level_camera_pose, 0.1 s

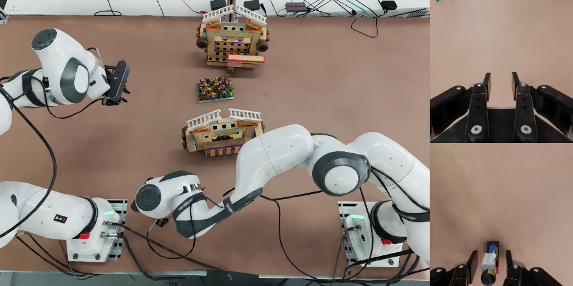R -167 1020 79, 0 100 -1, 47 0 88, 40. L -335 835 471, 21 97 10, -26 16 -95, 31. Camera 1044, -1 95 33, 100 1 0
R458755270500600499547500588040 L416709368521597510474516405031

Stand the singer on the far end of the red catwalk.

R459755270500600499547500588000
